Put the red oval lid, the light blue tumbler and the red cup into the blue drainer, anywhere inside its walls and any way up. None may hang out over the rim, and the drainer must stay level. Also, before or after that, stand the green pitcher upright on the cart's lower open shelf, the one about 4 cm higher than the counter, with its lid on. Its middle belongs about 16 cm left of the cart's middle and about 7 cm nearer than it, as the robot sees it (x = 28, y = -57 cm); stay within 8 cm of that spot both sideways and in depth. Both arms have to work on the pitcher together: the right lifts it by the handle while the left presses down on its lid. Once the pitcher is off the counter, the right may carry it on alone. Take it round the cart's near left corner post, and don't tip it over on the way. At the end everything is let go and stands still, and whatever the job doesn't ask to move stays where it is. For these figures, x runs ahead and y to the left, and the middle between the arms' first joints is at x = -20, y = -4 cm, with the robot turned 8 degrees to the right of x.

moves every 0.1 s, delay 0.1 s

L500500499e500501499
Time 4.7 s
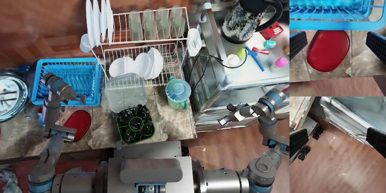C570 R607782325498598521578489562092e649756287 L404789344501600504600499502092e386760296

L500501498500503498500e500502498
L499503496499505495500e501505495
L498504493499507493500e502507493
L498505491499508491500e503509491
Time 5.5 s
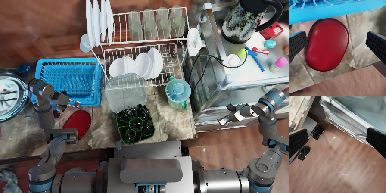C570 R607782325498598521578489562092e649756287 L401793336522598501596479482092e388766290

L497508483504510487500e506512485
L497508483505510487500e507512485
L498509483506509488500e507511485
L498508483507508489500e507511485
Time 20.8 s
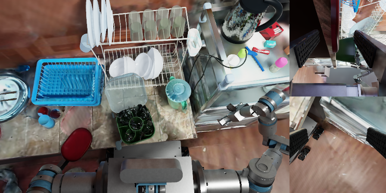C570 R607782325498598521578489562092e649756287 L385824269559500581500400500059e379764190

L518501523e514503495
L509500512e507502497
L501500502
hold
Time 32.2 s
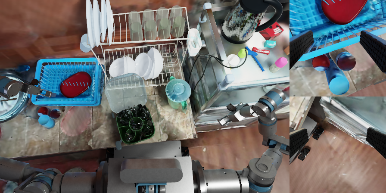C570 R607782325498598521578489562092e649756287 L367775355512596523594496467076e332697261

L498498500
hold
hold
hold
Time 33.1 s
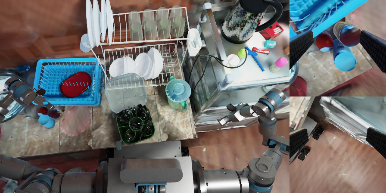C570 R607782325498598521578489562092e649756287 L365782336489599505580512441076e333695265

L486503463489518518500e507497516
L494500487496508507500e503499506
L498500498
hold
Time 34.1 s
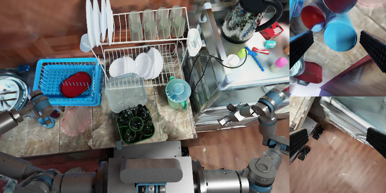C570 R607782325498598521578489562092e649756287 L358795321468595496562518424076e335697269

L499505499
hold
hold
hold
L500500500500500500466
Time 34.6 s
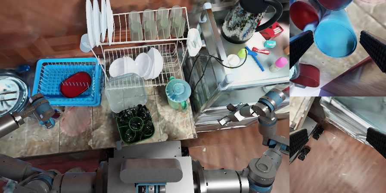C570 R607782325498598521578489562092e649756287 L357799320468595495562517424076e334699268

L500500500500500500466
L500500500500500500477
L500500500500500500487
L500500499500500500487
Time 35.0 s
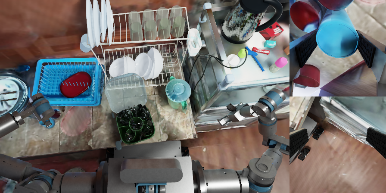C570 R607782325498598521578489562092e649756287 L357799320468595496562517423057e334698268

L500500500500500500487
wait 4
L497492497499499500490e499498497
L491470489496498501490e498490494
L487446478493497501490e498482490
L489431468491498499490e497479486
L493428463490500497490e497480484
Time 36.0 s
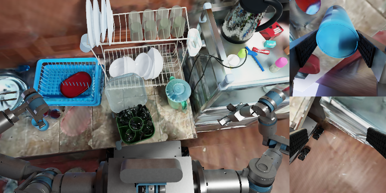C570 R607782325498598521578489562092e649756287 L353783313467594487564512424057e333694266

L497438465491502497490e498483486
L500460477494502497490e499490491
L500484491e500496496
L500497498
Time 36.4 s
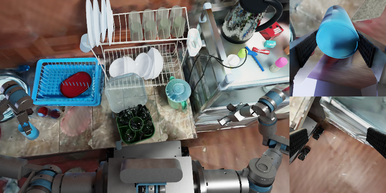C570 R607782325498598521578489562092e649756287 L352762301471593478563501422057e333688261

hold
hold
hold
L500499504e501499502
L499498516501502500490e503496507
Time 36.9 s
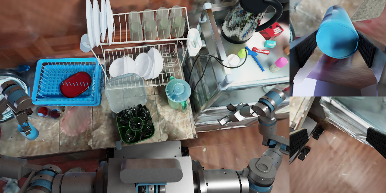C570 R607782325498598521578489562092e649756287 L352762301471593478563501422057e333687261

L499497532503506499490e506493513
L499496548504508498490e509492520
L499496560504510497490e513491527
L500496570505512498490e517491532
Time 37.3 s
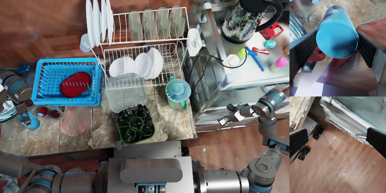C570 R607782325498598521578489562092e649756287 L351760317472595484555502416057e336685267

L501495577506514499490e520493535
L503496582506516499490e523497538
L506499582506517499490e525501538
L508501579506518500490e527504537
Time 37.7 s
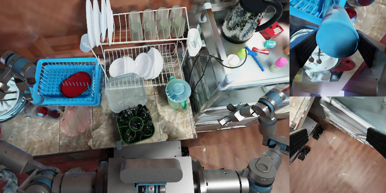C570 R607782325498598521578489562092e649756287 L351758350473596498534508406057e344683282

L509503573505517501490e527507535
L510505565504515501490e527510532
L511507555503514501490e525511527
L510508544503512501490e521510521
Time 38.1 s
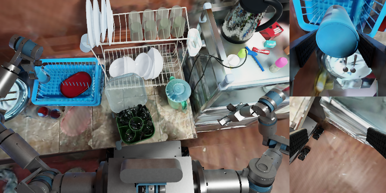C570 R607782325498598521578489562092e649756287 L354760379473596512510515402057e354685296

L507507531502508501490e516508515
L504505517501505501490e510505509
L502502507e504502504
hold
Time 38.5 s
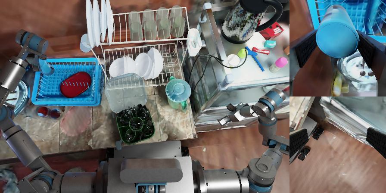C570 R607782325498598521578489562092e649756287 L356762390474595517499518402057e360688302

hold
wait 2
L500529505e501512503
L501581509e501536506
L501594505e501541505
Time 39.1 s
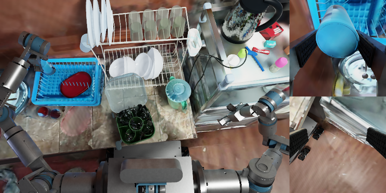C570 R607782325498598521578489562092e649756287 L357771393473595518498519402057e360691302

L501550499e501522503
L500511500
hold
hold
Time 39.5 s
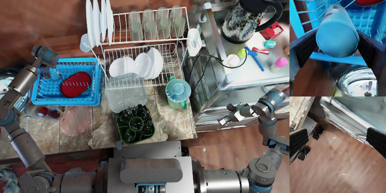C570 R607782325498598521578489562092e649756287 L357790393474595517498517402057e360701303

hold
hold
L500500500500500500514
L500500500500500500514
L500500499500500500511
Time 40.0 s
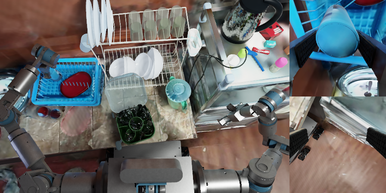C570 R607782325498598521578489562092e649756287 L357790393474595517498517402063e360701303

hold
hold
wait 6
L503485499e501492501
L507457495e500479499
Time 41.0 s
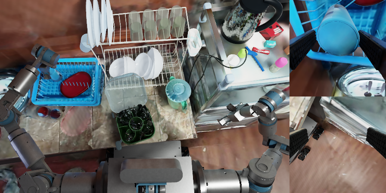C570 R607782325498598521578489562092e649756287 L357789393473595517498517402068e360700303

L508451494e500476498
L504474497e500487499
L501494499
hold
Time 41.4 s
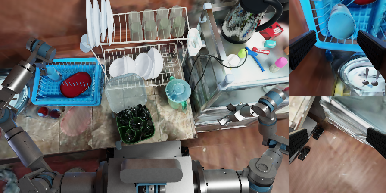C570 R607782325498598521578489562092e649756287 L359774392473595518498519402068e359694302

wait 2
L501505491499496496500e494504496
L506514468498489485500e475512480
L511517444497481474500e455521460
L510507430496475469500e448526443
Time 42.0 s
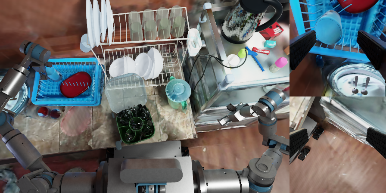C570 R607782325498598521578489562092e649756287 L361778383486598514512516402068e353697296

L507493429497475470500e452525435
L503484439498480476500e463519439
L500486461499487486500e479510459
L499494485499495495500e493503484
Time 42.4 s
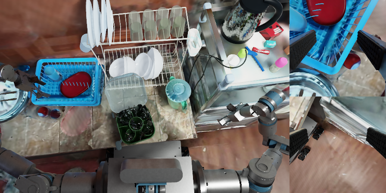C570 R607782325498598521578489562092e649756287 L364775357520597513547502412068e336705273

L499499497
hold
hold
hold
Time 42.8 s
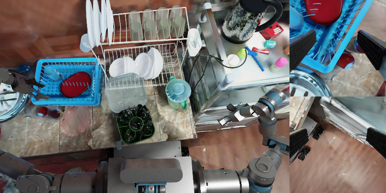C570 R607782325498598521578489562092e649756287 L364774354522597513550500413068e334706269

L497504498500499501500e499502497
L489517494500495504500e496507490
L479531487500491508500e493511480
L471539481501488511500e491513471
L468541477503487513500e490513464
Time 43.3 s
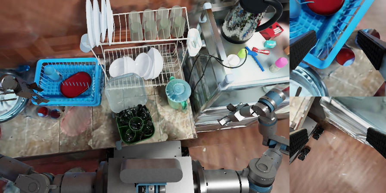C570 R607782325498598521578489562092e649756287 L359783350513598514557504418068e333709263

L469537474505488513500e490509459
L475529472507489512500e491503456
L483519473508491511500e493497457
L492510476509495509500e495492462
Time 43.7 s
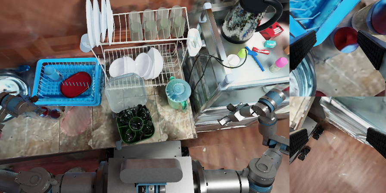C570 R607782325498598521578489562092e649756287 L348797340492597523569522431068e329712247

L501504480508497506500e497489468
L505501485506499504500e499490477
L504499492504500502500e500494487
L500499496e500498494
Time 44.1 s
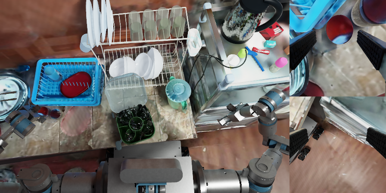C570 R607782325498598521578489562092e649756287 L349798333483593533570535437068e328708235

L500501498
hold
hold
hold
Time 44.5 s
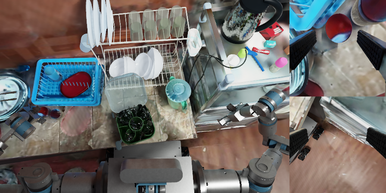C570 R607782325498598521578489562092e649756287 L349798332482593534570536438068e328708234

hold
L498514506e500505507
L496541516e501513518
L497548515e502514521
L500525507e501507512
L500505502
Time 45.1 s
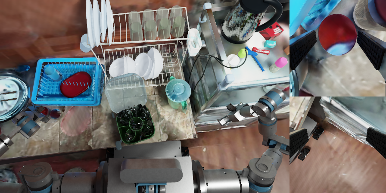C570 R607782325498598521578489562092e649756287 L347812337482593533570535438068e329711239

hold
hold
hold
L500499500499500500476
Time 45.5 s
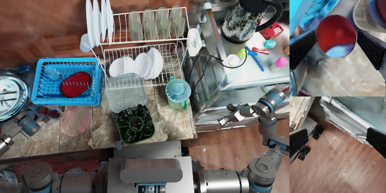C570 R607782325498598521578489562092e649756287 L347812337482593533570535438068e329712239

L500499500499500500476
L500500500500500500485
L500500500500500500488
L500500500500500500488
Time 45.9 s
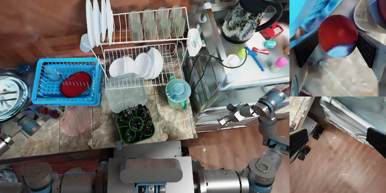C570 R607782325498598521578489562092e649756287 L347812338482593533570536438058e329712239

L500500500500500500488
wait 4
L500495499e500500500
L500483496499498500490e500499497
L500468491498497500490e499498495
L502456486498498499490e499497491
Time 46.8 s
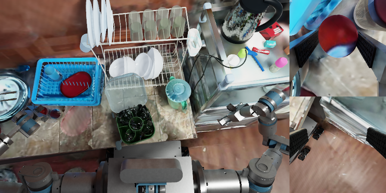C570 R607782325498598521578489562092e649756287 L347807336482593532571535439058e329712239

L504450478497499499490e499497489
L505450471496499499490e499498490
L505452468496501499490e499499490
L505459468496502499490e499499491
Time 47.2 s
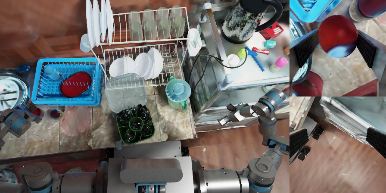C570 R607782325498598521578489562092e649756287 L349786327483594528572531438058e328711235

L504469473496502500490e500499494
L502481483e500500497
L501492494e500500497
L501500498
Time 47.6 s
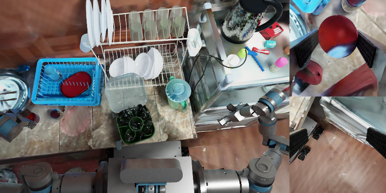C570 R607782325498598521578489562092e649756287 L350774318483596524571529436058e328710232

hold
hold
hold
L499500506e500503504
L499501522502500499490e501513517
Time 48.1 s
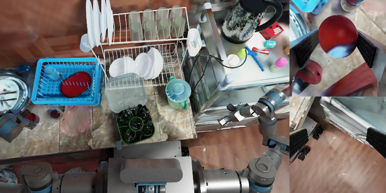C570 R607782325498598521578489562092e649756287 L350775317483596524571528435058e328712233

L500501543505500499490e504525533
L503503557505500499490e509532548
L508502566504500499490e515532560
L514501568504500500490e522529565
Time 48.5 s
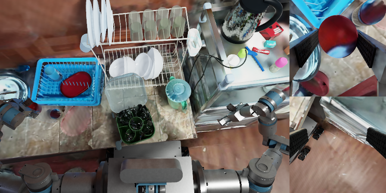C570 R607782325498598521578489562092e649756287 L350776336485595529572531437058e331721248

L519499564504501501490e527524563
L521497555502501502490e529517556
L519496542e526510545
L513496526501501501490e517505527
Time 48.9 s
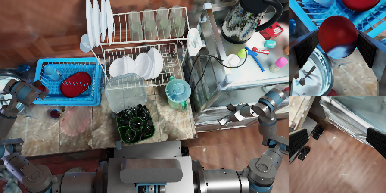C570 R607782325498598521578489562092e649756287 L357776361483593532571534438058e340730271

L505498510e506502509
L501500502
hold
hold
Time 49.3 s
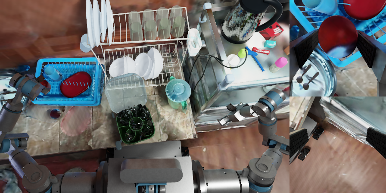C570 R607782325498598521578489562092e649756287 L359775365483593533570535438058e343732277

hold
L500516504e502508498
L500553510e506526490
L499582509e509539481
L498571502e508533481
L499533498e504515491
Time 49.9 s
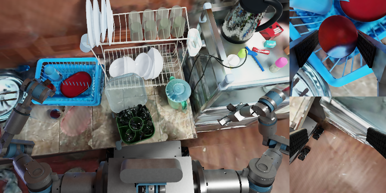C570 R607782325498598521578489562092e649756287 L358797368483593533570535438058e346741273

L500506499
hold
hold
hold
R500500500500500500460 L500500500500500500514
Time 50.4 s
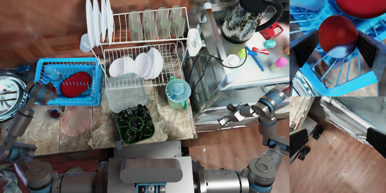C570 R607782325498598521578489562092e649756287 L358802368483593532570535438058e346744271

R500500500500500500460 L500500500500500500513
R500500500500500500465 L500500500500500500510
R500500500500500500485
hold
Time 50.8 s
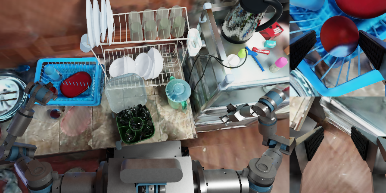C570 R607782325498598521578489562047e649756287 L358802368483593532570535438068e346744271

hold
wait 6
L504485496e497492502
L508458486e490478505
L507454483e488475504
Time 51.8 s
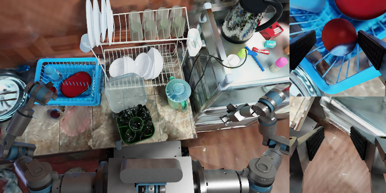C570 R607782325498598521578489562046e649756287 L359797367483593533570535437068e346742271

L502476492e494486501
L500495498
hold
hold
